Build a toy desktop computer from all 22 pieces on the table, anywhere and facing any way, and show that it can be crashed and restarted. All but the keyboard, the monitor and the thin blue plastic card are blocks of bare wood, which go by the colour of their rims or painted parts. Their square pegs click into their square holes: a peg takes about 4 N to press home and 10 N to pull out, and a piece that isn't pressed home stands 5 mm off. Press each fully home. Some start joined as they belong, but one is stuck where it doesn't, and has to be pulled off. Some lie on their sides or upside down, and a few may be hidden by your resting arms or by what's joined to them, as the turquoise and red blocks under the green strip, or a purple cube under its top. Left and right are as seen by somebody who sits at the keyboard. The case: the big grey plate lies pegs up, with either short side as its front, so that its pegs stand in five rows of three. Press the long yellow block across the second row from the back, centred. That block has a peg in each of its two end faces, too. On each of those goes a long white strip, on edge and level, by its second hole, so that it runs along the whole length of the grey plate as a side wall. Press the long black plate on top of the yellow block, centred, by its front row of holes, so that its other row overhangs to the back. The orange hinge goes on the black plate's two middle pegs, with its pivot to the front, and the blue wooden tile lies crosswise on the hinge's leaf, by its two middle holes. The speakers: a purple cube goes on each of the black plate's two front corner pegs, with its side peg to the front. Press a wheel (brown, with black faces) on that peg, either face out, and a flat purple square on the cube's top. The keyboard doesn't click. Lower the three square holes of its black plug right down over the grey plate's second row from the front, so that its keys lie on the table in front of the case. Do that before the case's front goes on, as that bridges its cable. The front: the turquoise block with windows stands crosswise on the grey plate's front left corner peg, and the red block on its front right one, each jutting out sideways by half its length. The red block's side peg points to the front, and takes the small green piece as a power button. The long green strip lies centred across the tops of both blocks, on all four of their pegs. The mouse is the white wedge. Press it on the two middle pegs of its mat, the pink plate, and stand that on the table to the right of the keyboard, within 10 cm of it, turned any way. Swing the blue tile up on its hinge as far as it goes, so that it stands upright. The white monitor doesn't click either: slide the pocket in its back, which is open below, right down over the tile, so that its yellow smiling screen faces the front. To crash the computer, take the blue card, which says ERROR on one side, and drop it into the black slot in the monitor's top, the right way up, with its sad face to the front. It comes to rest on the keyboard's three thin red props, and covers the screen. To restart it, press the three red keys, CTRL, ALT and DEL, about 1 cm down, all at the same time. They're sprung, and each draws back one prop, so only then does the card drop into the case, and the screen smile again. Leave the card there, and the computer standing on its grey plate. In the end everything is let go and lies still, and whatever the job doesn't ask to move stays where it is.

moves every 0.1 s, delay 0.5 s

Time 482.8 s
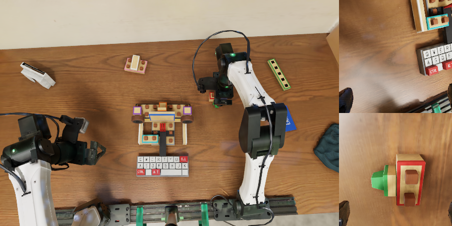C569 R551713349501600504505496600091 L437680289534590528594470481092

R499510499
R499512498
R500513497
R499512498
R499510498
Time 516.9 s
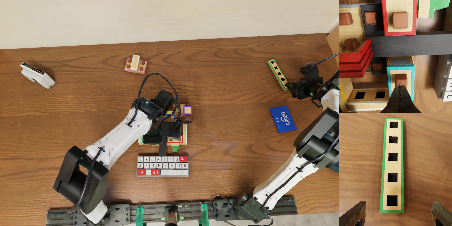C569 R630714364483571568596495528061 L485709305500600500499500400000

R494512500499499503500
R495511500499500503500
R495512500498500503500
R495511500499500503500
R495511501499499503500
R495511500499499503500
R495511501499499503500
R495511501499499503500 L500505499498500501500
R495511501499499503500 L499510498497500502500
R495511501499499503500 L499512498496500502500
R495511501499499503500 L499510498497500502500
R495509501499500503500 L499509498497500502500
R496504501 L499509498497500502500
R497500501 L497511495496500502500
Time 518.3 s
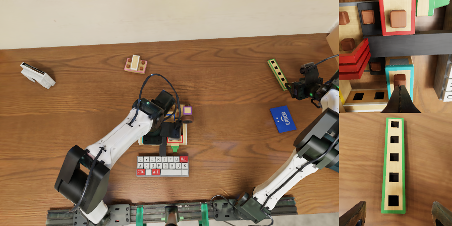C569 R630714364483571569596496529061 L485710305499600499498499400000

R498500501 L495512493496499503500
R497500501 L494516491494500503500
R497500501 L492519489493500504500
R497500501 L493519489493500504500
R498500501 L491521487492499505500
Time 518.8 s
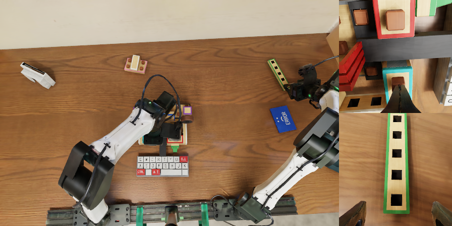C569 R629717363481571568596499529061 L484712305497600497498497400000

R498500501 L490524486491499505500
R498500501 L490526485491500506500
R498500501 L489528483490500506500
R498500501 L488530482489499507500
R498500501 L487531482489499507500
R498500501 L487531482489500507500
L487531482489500507500
L488531482489500507500
L488531482489499507500
L488531482489499507500
L488531482489500507500
L487531482489500507500
L487531482489499507500
R499507505 L488531482489499507500
R498513508 L487531482489499507500
R497518509 L488531482489500507500
R497516506 L488531482489500507500
R500512506 L487531482489499507500
R502508507 L487531482489499507500
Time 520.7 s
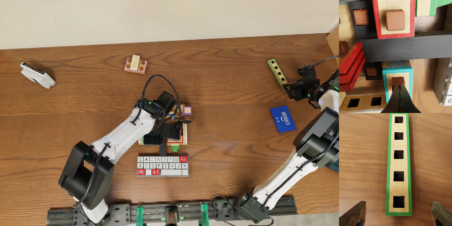C569 R629717364481571568596499529061 L484712305497600497498497400000

R503508507 L488531482489499507500
R503508507 L488531482489500507500
R504506508 L487531482489500507500
R505504509 L487531482489499507500
R505503509 L487531482489499507500
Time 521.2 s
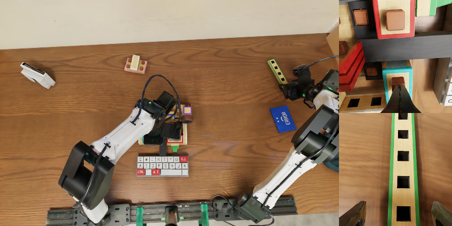C569 R626722366479571568596500529061 L484712305497600497498497400000

R506500507500501497500 L488531482489499507500
R507498506500501497500 L487531482489500507500
R507498505500501497500 L487531482489499507500
R507498504 L488531482489499507500
R507498504 L488531482489500507500
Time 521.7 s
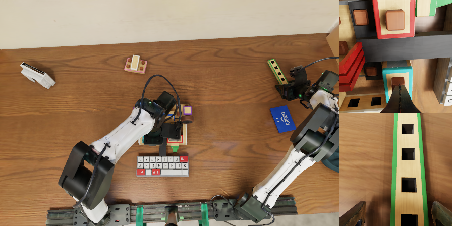C569 R625726368478571567595502530061 L484712305497600497498497400000

R507498504 L487531482489499507500
R507498504 L487531482489499507500
R507498504 L488531482489500507500
R507498504 L488531482489499507500
R505498502 L487531482489499507500
R503499501 L487531482489499507500
L488531482489500507500
L488531482489500507500
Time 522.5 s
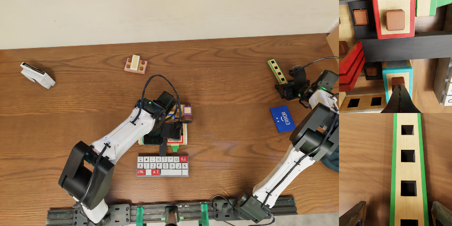C569 R625727369478571567596501530061 L484712305497600497498497400000

R500500500500500500460 L488531482489499507500
R500500500500500500460 L488531482489499507500
R500501500500500500460 L487531482489500507500
R500501500500500500469 L487531482489499507500
R500501500500500500469 L488531482489499507500
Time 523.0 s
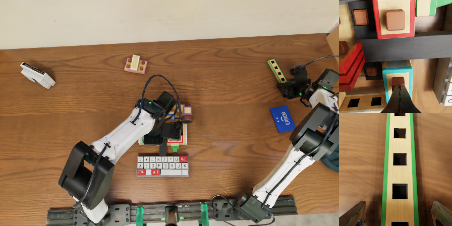C569 R627726370480571568596499529061 L484712305497600497498497400000

R500500500500500500469 L488531482489500507500
L487531482489499507500
L487531482489499507500
L487531482489499507500
L488531482489499507500
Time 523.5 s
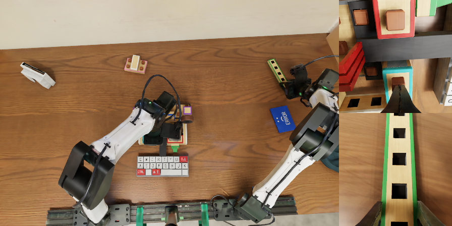C569 R627726370481571568596499529031 L484712305497600497498497400000

L487531482489500507500
L488531482489499507500
L487531482489499507500
L488531482489499507500
L493518489493500504500
L498506496498500501500
L502496502501500499500
R501487501501500499490 L501490501
R502473503503500498490 L501483502501500499500
R503460504505500496490 L503476503503500498500
R505448506506500495490 L505469507504500497500
R499434504503499500490 L506460504509501493500
R494421504501498505490 L506453501513502489500
R496429507504498502490 L505460500512502490500
R487424506505497503490 L502463494513503489500
R473423498501497507490 L500466491514504488500
R462416496500496509490 L498456490516505486540
R474426502505497504490 L499462495512504488540
